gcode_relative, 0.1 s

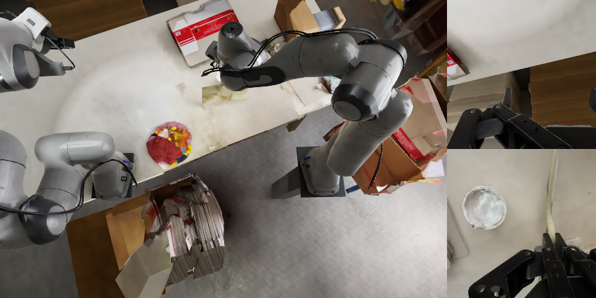R 334 -49 169, -1 2 -100, -98 -21 0, 9. L 350 537 418, 50 1 -86, -2 100 -1, 88. Camera -247 -8 1247, 25 -2 -97, -2 -100 1

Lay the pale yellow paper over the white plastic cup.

T1 G91 G1 X15.2 Y0.3 Z-2.6 A0.0 B0.0 C0.0 S0.0
